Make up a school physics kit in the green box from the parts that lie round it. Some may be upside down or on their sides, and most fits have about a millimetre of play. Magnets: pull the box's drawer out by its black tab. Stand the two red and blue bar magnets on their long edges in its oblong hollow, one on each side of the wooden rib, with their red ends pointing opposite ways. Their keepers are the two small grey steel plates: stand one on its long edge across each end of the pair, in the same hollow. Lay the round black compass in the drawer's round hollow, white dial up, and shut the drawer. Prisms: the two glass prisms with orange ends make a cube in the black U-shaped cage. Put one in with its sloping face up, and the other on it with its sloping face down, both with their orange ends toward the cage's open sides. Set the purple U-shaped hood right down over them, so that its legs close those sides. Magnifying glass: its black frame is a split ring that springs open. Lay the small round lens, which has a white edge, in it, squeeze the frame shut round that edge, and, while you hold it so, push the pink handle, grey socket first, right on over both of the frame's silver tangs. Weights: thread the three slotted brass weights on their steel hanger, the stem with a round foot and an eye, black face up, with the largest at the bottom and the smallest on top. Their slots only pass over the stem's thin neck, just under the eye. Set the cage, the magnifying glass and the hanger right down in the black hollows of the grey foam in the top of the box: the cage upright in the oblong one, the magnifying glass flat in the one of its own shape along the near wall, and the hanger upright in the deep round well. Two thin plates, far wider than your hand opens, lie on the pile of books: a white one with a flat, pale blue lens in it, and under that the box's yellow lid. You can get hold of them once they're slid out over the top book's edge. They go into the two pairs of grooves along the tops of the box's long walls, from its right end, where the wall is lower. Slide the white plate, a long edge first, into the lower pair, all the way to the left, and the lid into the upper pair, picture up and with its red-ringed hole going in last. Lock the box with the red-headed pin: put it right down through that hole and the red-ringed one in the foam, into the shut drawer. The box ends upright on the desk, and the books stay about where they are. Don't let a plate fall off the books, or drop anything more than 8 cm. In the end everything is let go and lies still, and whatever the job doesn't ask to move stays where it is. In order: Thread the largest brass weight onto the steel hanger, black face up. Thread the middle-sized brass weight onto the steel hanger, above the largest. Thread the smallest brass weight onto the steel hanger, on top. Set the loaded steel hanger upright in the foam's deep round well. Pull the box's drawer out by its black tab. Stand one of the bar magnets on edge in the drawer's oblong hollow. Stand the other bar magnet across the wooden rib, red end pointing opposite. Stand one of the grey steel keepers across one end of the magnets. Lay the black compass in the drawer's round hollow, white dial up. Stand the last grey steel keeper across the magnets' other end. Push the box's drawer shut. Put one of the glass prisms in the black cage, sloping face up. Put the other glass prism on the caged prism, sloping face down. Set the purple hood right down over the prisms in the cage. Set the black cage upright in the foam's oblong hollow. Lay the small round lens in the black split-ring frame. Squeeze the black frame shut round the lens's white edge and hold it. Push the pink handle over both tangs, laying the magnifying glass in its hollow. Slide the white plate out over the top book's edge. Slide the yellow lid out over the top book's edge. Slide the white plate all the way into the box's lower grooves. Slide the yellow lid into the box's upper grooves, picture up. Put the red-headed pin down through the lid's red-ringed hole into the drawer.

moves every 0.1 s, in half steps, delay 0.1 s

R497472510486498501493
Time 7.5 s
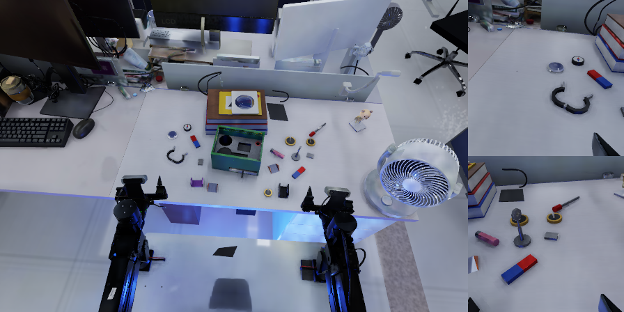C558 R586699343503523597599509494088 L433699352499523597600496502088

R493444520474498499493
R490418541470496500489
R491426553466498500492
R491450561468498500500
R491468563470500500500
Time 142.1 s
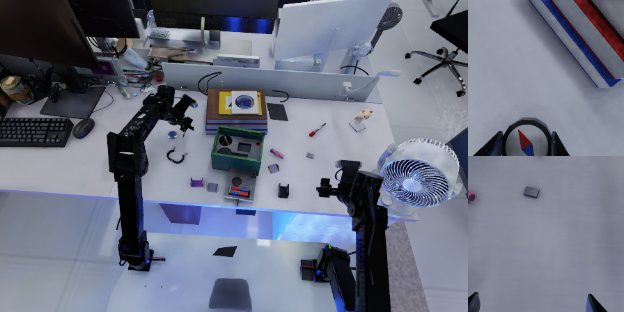C558 R595690345504570571600500495071 L460711420530587539579500438033

L526434417
L532438416
L534452424
L533462432
L527470441
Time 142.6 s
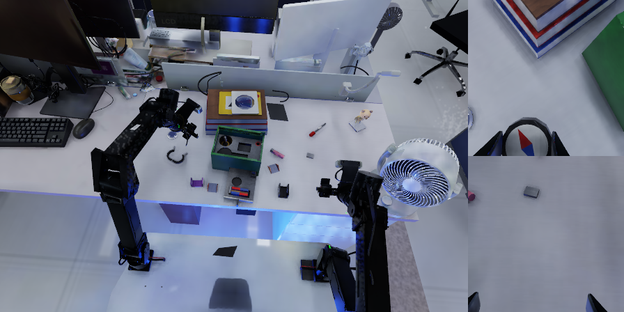C558 R595690345504570571600500495071 L468696399530587539578500438033

L531476442500500500490
L535478440
L537482442
L539488444
L541492444
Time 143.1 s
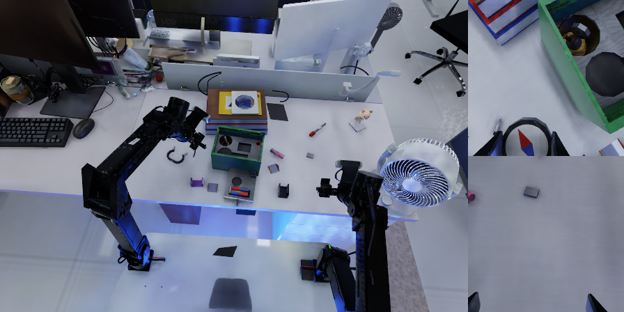C558 R595690345504570571600500495071 L476692386531587538578500437033

L541494448
L546500452502498498490
L550508453
L548510457
L550516463
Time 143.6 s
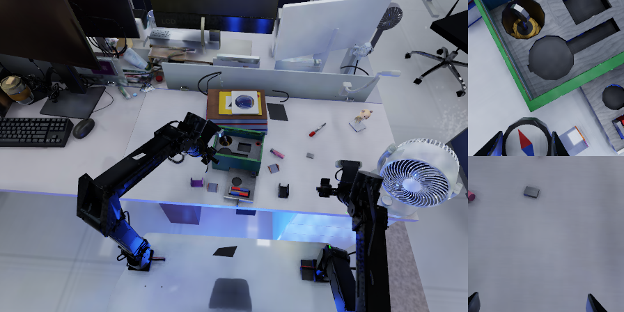C558 R595690345504570571600500495071 L488693371531588537577500436033

L552522467
L550524469
L549534477
L549544483502498498490
L547546488
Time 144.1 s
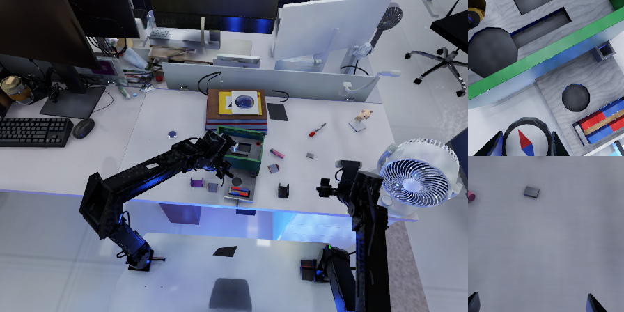C558 R595690345504570571600500495071 L501701362531588537577500436033

L546546496
L542546500
L536544502
L528534505
L516516505
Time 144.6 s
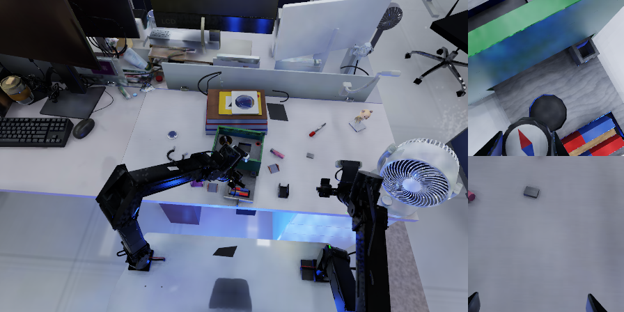C558 R595690345504570571600500495071 L510713360531588537577499436033

L510514505
L510518503
L510522501
L508516502
L508514504
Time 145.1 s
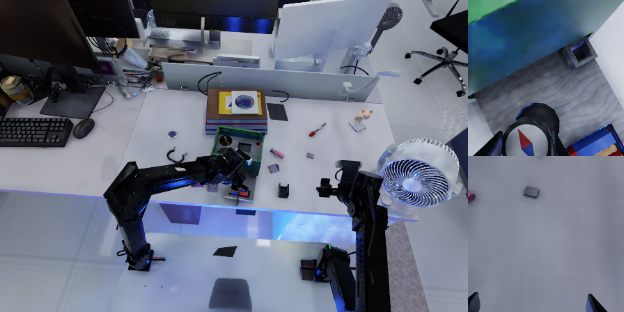C558 R595690345504570571600500495071 L512717360531587537577499436033

L506514504
L506514504
L506512504
L504508504
L502502504
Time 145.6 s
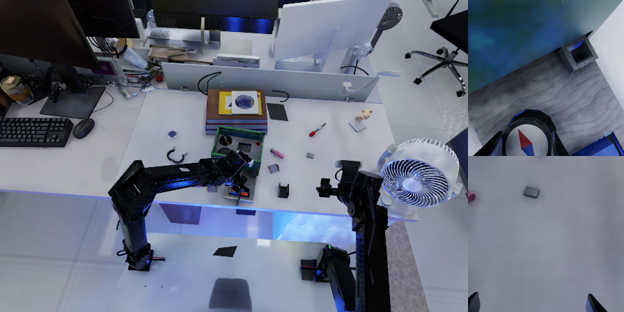C558 R595690345504570571600500495071 L513720360531587537577499436033

L500500504
hold
L502504502
L504508502502500502490
L502508502
hold
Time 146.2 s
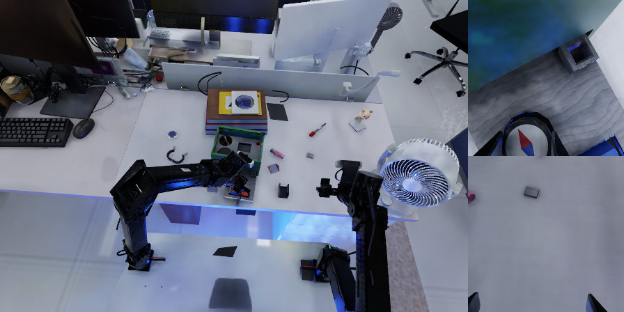C558 R595690345504570571600500495071 L513721360531587538577500436033

hold
hold
L500502502
L500508502
L500514500
L500516500
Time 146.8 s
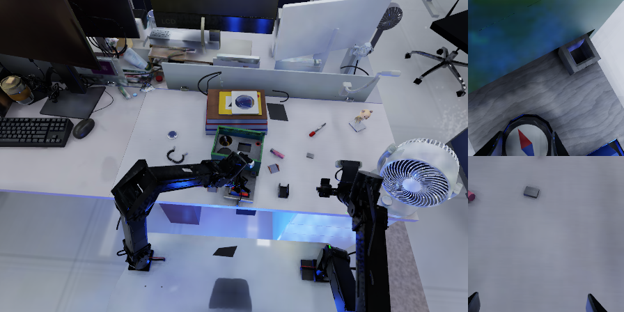C558 R595690345504570571600500495071 L513722361531587538577500437033

L500510500
L500506500
L498506498
L498506498
L498506498
L498506498
L498506498
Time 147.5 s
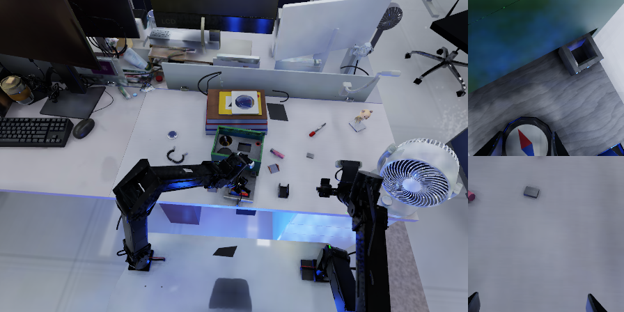C558 R595690345504570571600500495071 L514723361531587539577500437033

L500500500500500500490
hold
hold
hold
L500500500500500500514
L500500500500500500509
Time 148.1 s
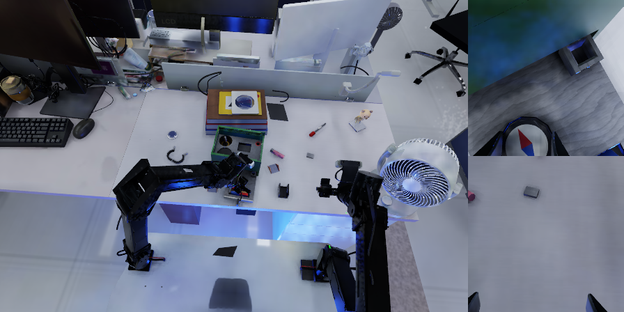C558 R595690345504570571600500495071 L513723362531586540578501437036

L500500498500500500505
L504500496
L504500496
L504500496
R498506508498490492500 L491474488
R499510516497478484500 L479448479
R499508516497478484500 L479448485500498500500
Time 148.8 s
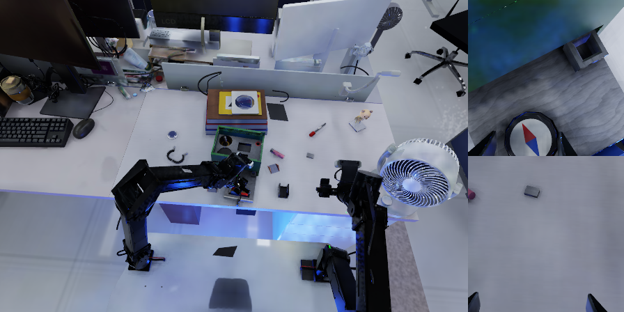C558 R595691346503571571600498498071 L512721360531587539577501437042

R497506516499478484494 L458460498506490500500
R495506518499476484494 L436468501508484500500
R495504518499474484500 L428466506510482499500
R495504518499474484500 L427466512512480497500
R495502518499474484500 L422470508510480497500
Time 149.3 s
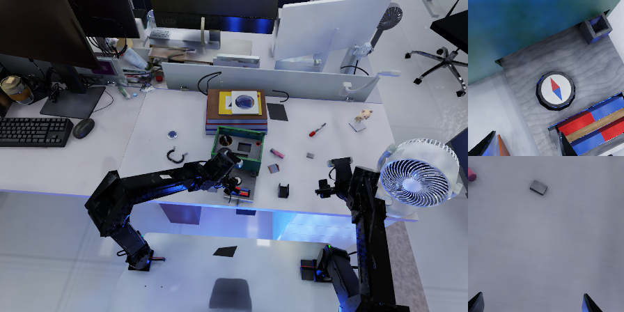C558 R595694349500573568598485515066 L502713356530586542581500441042

R495502518499474484500 L424470510510478499500
R493504518501474484500 L424472510510478499500
R493504520501472482500 L420472508510480499500
R495504520499474484500 L422472506510480499500
R495504518499474484493 L422472506510480499500
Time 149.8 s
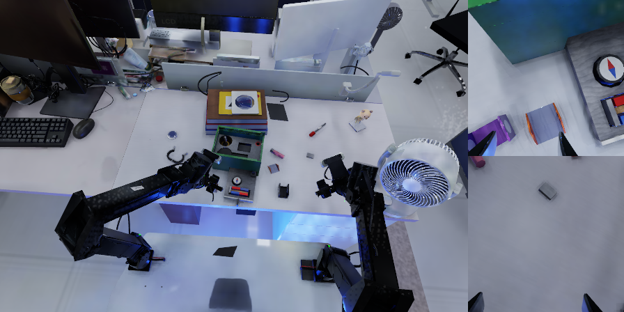C558 R594696353497575566591474533066 L485707356526582550588500453042

R493504518499472484493 L420474504510480499500
R493504518499474484500 L424474504510482501500
R493504518499474484500 L424474504510482501500
R495504518499472482500 L422474504508482502500
R497504518499474484500 L424476502508484500500
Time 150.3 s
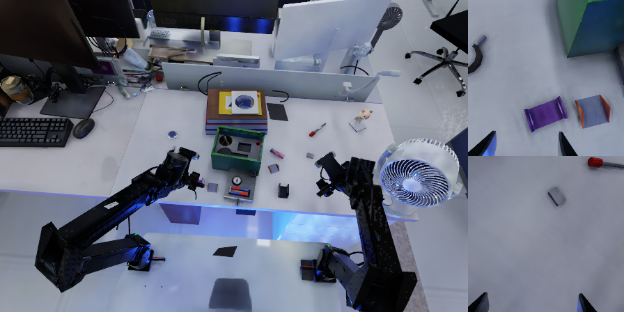C558 R594699357494577563577463552059 L466701356519578559595501468042

R495506518499474484500 L426476500508484500500
R493506518499474484500 L424474500508484500500
R493504518499474484500 L426474500508484502500
R495504518499474484493 L426476498508484502500
R497506518499474482493 L424476498506484500500
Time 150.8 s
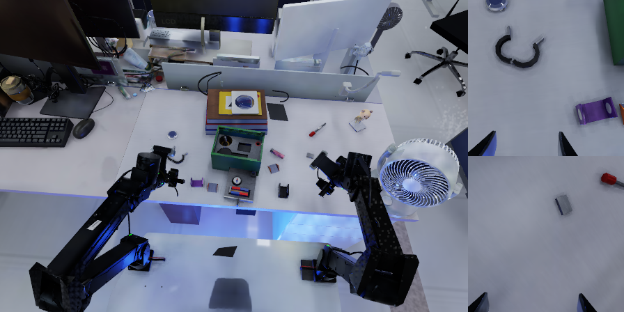C558 R593701360493580560562456565058 L450696356513575565598501480042

R497506516499474482500 L428476500506486500500
R497508518497472480500 L430474500508486500500
R497510522497468476500 L428468500510486501500
R497512522497464474500 L454474502508490502500
R497512524497462474500 L482484503
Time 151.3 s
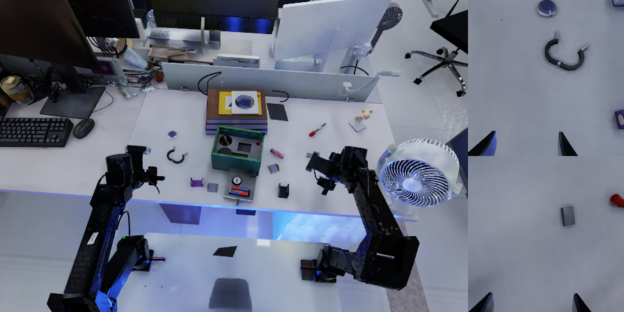C558 R592704364492582556539451578053 L434692355506572569600499493042

R497512524497464474494 L494490502
R497512524497464474494 L494490502
R497512522497464474500 L492490504
R497512522497464474500 L492490504
R497512522495464474500 L494492504
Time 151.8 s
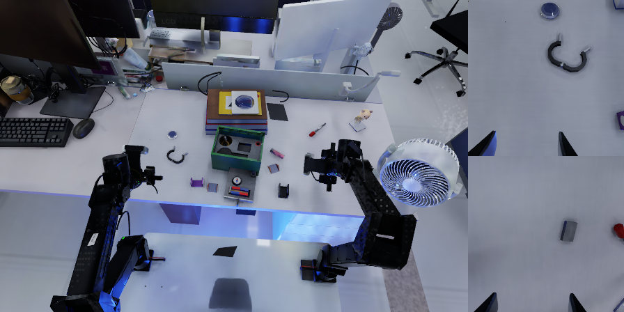C558 R592707370493586551505449586047 L433691355506572570600499493042

R499512522495462474500 L494494502
R499514520495462474500 L496496502
R497516518495464474500
R497516518495464474500
R499514520495464474500
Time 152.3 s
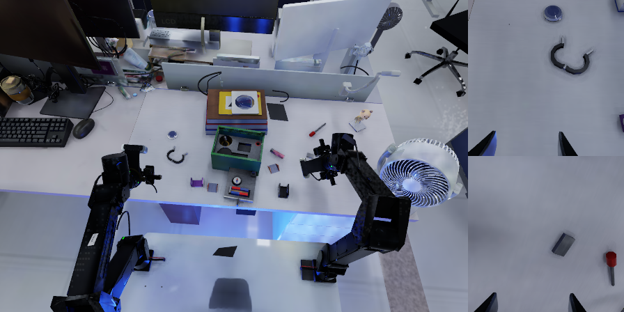C558 R591711375497589546471455584047 L432691356505571570600500494042

R499514520495464474500
R497514520495464474500
R497514520495464474500
R499512520495464474500
R501512522495464474500
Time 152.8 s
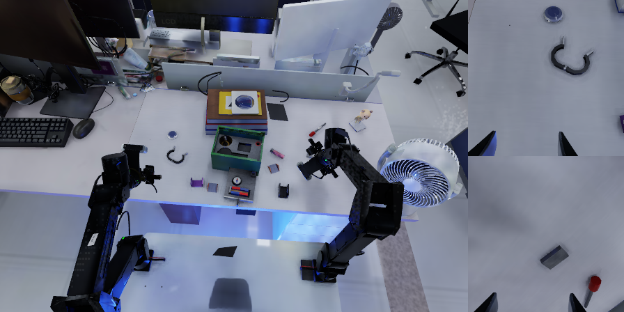C558 R591715381502590543438468571047 L432690356505571570600500494042

R501514520493464472500
R499514520493464472500
R499514518493464472500
R501514516495466474500
R501512514495470478500
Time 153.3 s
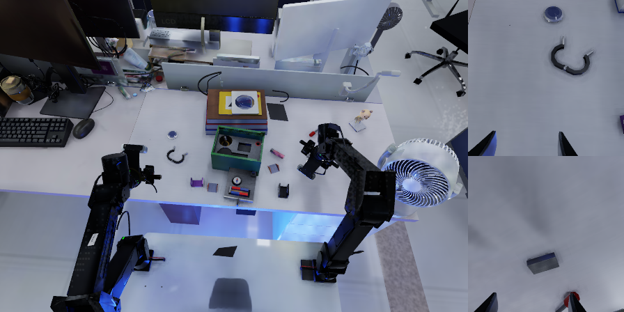C558 R591718386508591540418483554047 L432690356505571570600500494042

R501508514495476482500
R501506512497478484500
R501508510497478484500
R501508512495478482500
R501506510495482486500
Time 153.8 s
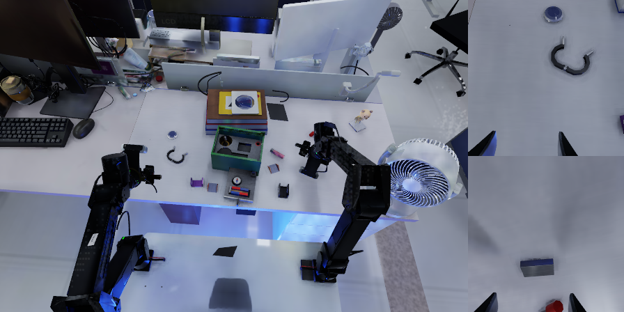C558 R591720389512591540407495537047 L432690356505571570600500494042

R502502504498490492500
R504502498
hold
hold
R502502496
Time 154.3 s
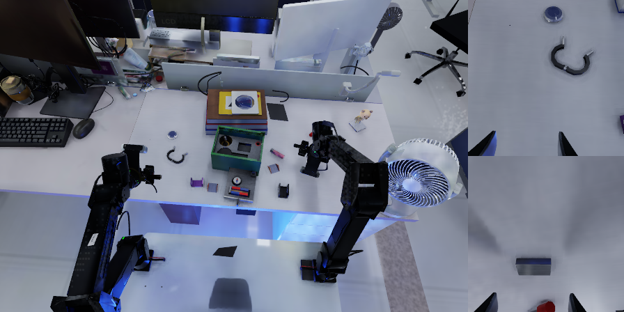C558 R590721391513591540405499532047 L432690356505571570600500494042

R502500496
hold
R500502496
hold
R502512502
R502522506
R502526508
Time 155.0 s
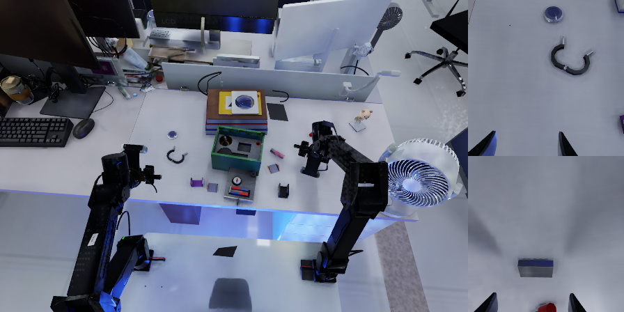C558 R591722391513591540405500532047 L432690356505571570600500494042

R502520508
R502514508
R502514508
R502514508
R502514508
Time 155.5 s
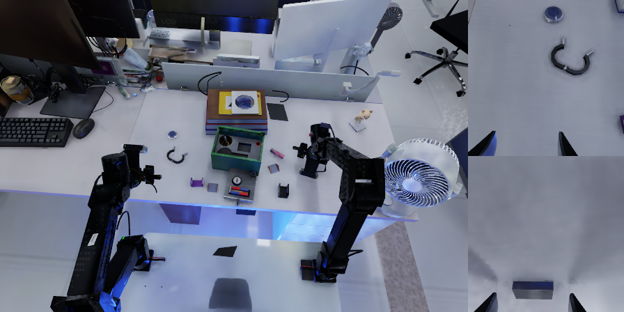C558 R591726392513591539405500531047 L432690356505571570600500494042

R502512506
R500506504
R500504502
R500504502
hold
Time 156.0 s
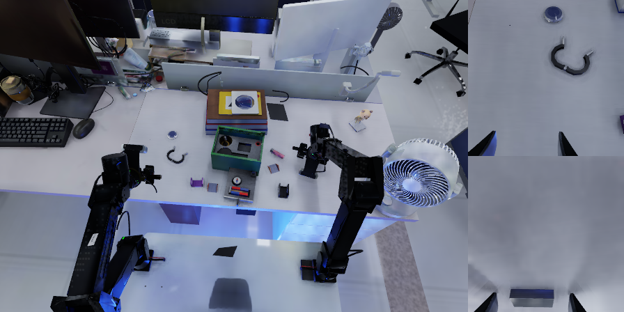C558 R591728392514591540405500531047 L432690356505571570600500494042

R500504500500500500488
R500504500500500500488
R498504500498498502493
R498504500
R498504498
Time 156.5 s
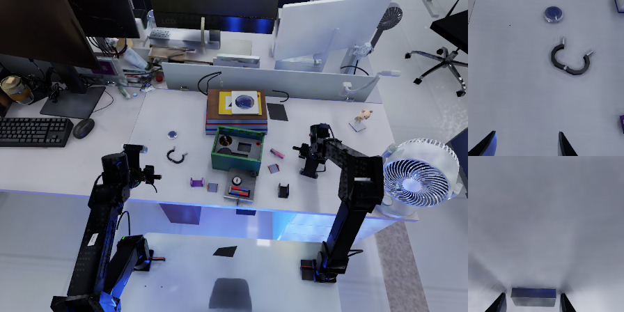C558 R592728393514590540405501531036 L432690356505571570600500494042

R498502496
R498504496498500500484
R498502496498500500484
R498502496498500500491
R498504496498500500492
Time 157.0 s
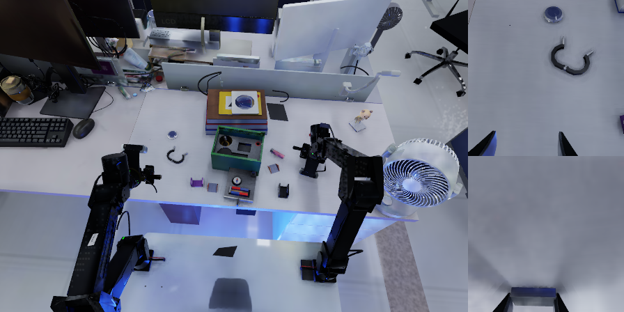C558 R592728393514591540405501531028 L432690356505571570600500494042

R498502496498500500492
R500502496498500500492
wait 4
R494472494498504504490
R487442489496506508490
R471442481493512518490
R461446488493520524490
R453466480489524529490
R453472476489524529490
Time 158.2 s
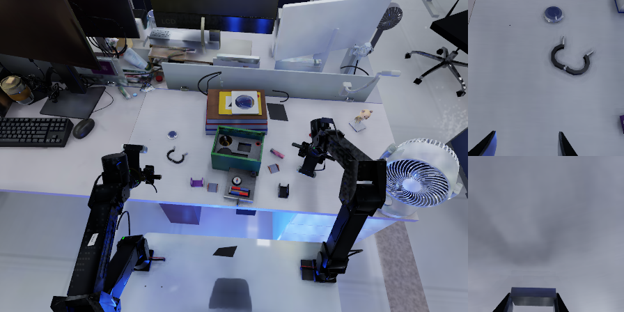C558 R585721387505596528408493539028 L432690356505571570600500494042

R453474478492524530490
R453472482492526530490
R453474482492526530490
R453474482492524530490
R453476482492524530490
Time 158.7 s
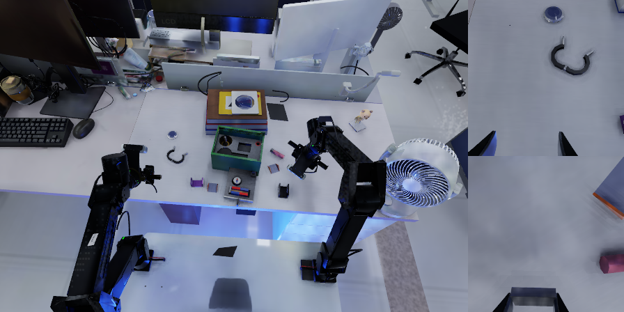C558 R574719378486598515421480558028 L432690356505571570600500494042

R451476483490524531490
R449478483490524531490
R449480481490524531490
R449480481490524531490
R449480481490524531490
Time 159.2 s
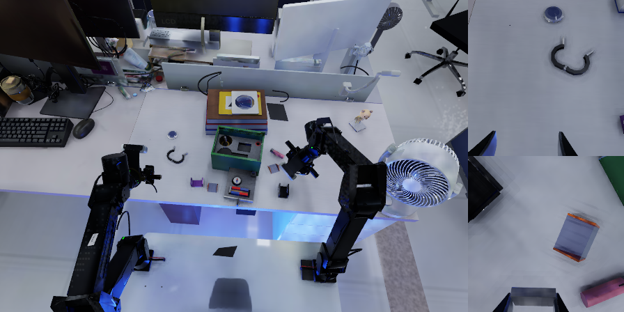C558 R562716370464593505441474576028 L432690356505571570600500494042

R449482481490526531490
R449482483490526533490
R449482485492524532490
R447482487492524532490
R447480487492524532490
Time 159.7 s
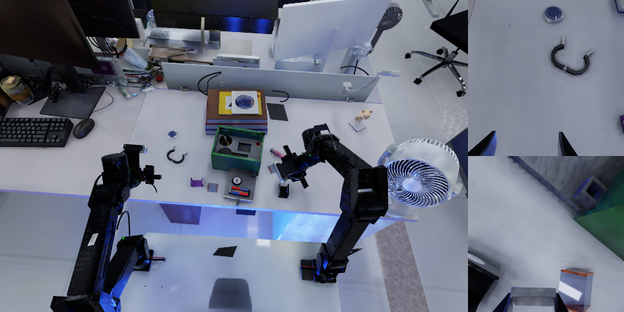C558 R551716362445584500463476590028 L432690356505571570600500494042

R447480487492524534490
R447482487492524534490
R445482487492524534490
R445480489492524534490
R447480489490524535490
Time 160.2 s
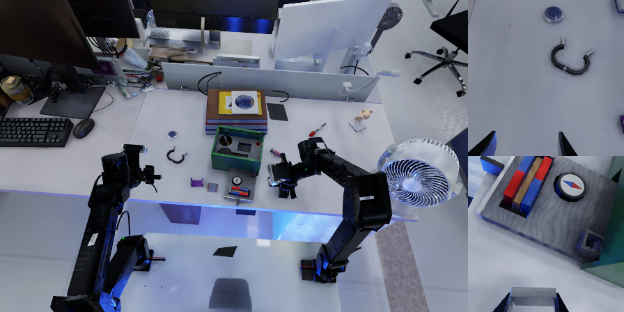C558 R541716355429571501484482597028 L432690356505571570600500494042

R447480489490524535490
R447482489492524534490
R464480502499516524490
R468478506501514522490
R468480502501514524490
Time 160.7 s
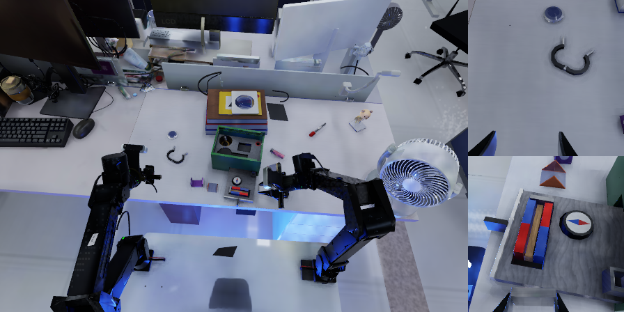C558 R532716349418557507504493600028 L432690356505571570600500494042

R466480496499512524490
R474476505503508518490
R478480509505506516490
R482488509507504514490
R484492507507504512490
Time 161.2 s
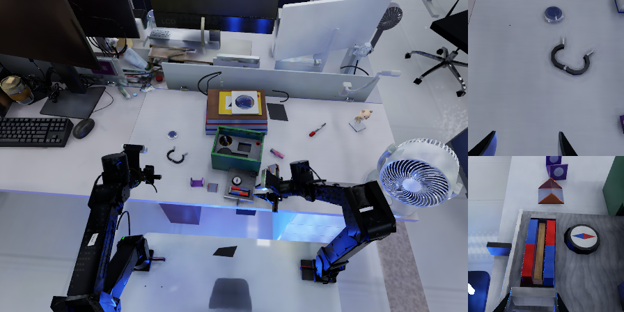C558 R528717347413548511513500599028 L432690356505571570600500494042

R484492507507504512490
R484492507507504512490
R486492509507504510490
R489486511508502508490
R493484512508500506490
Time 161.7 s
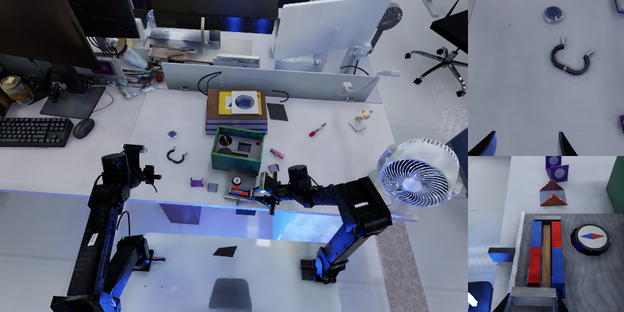C558 R525719345411544513516503599028 L432690356505571570600500494042

R495484512510500505490
R495484512510500503490
R495484512510500503490
R497484512508500504490
R497486510508500504490
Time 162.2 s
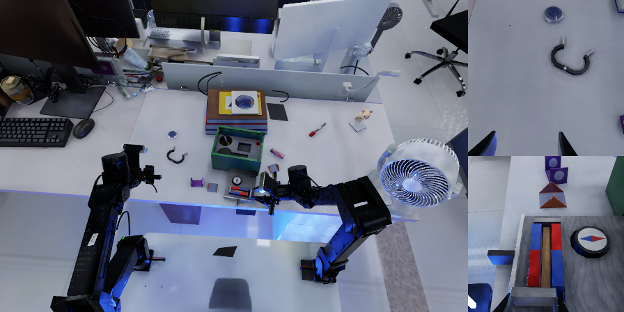C558 R525719346411544514516502599028 L432690356505571570600500494042

R496490506506500504490
R498494504
hold
hold
hold
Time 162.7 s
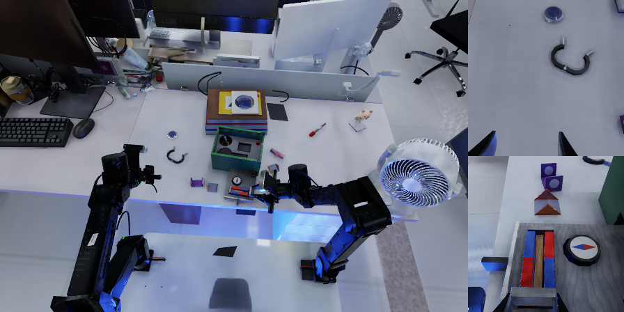C558 R525717347410542515517499599028 L432690356505571570600500494042

R502506500
R502512502
R502512500
R504512502
R504514504502498502490
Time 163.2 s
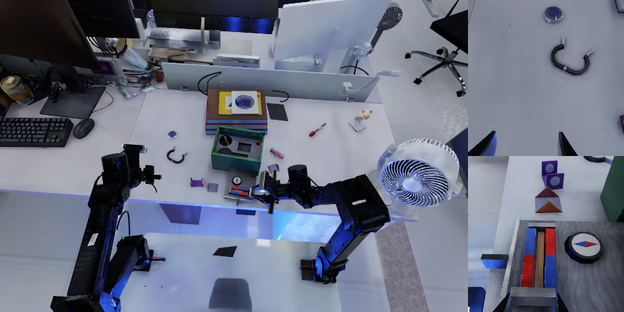C558 R525718347410541515516500599028 L432690356505571570600500494042

R502514502
R498506502
R494502500
R492502500
R490504503
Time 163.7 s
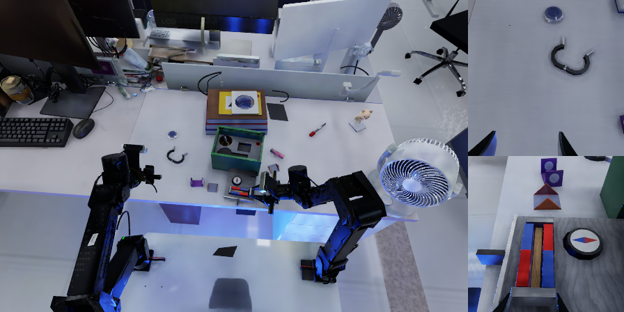C558 R525720347410540515516499599028 L432690356505571570600500494042

R494504502
R498504504
R500504506
R500504504
R500508504
R500514504
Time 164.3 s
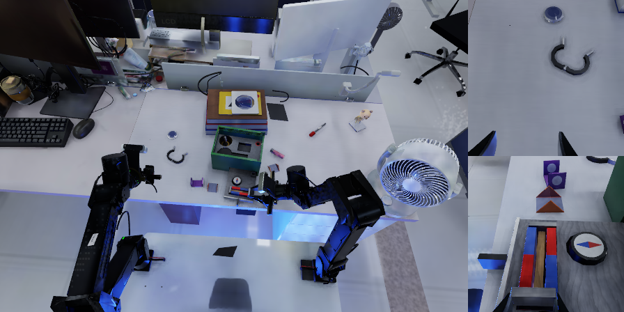C558 R524720347409540514515499599028 L432690356505571570600500494042

R500518504
R502518502
R502514502
R502510502
R500500500500500500490
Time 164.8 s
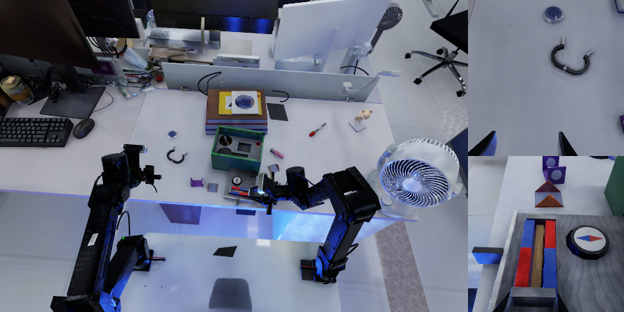C558 R524722347409539514515499599028 L432690356505571570600500494042

hold
hold
hold
R500502500500500500514
R500502500500500500509
hold
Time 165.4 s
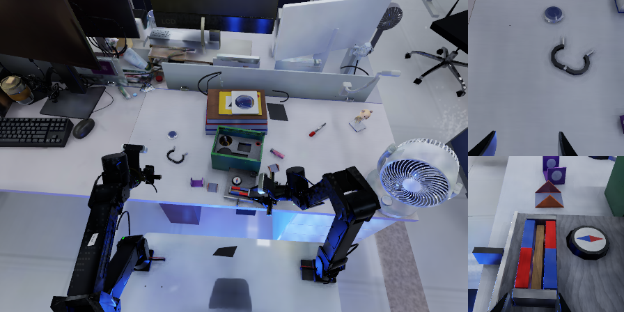C558 R523722347409539514515499599037 L432690356505571570600500494042

hold
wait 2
R520478497500502500500 L528500493502502500500
R540454496500506498500 L557498487506502500500
R536458492 L549502487
R536474490494512498500 L545508486502496498493
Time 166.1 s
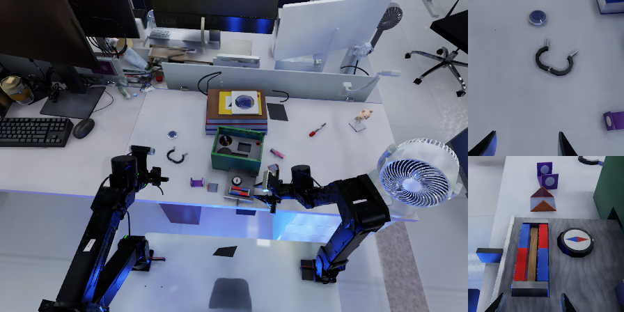C558 R529716348410540518519498598036 L441689354508568572599500489042

R542482490490520497500 L555512485504496498493
R544480498492524496500 L561514483506498498500
R544486500490526495500 L557516487506494500500
R544488498490528495500 L559518487506494498500
R542490498490528495500 L557520487506494498500
